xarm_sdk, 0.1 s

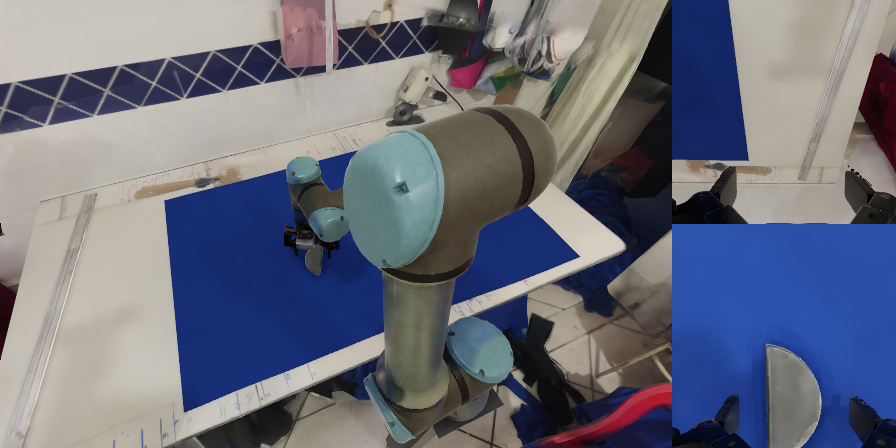R 437 -152 37, 0 0 -100, 44 90 0, 88. L 373 385 446, 51 1 -86, -1 100 0, 87. Camera -119 -8 821, 61 -24 -75, -38 -93 -1
right.set_servo_cartesian([437.0, -152.1, 37.5, 179.9, -0.1, 153.6])
right.set_gripper_position(850)
left.set_servo_cartesian([372.9, 385.2, 445.5, 179.8, 30.7, -179.5])
left.set_gripper_position(847)

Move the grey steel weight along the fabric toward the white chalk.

right.set_servo_cartesian([437.9, -152.1, 35.3, 179.9, -0.2, 153.5])
right.set_gripper_position(788)
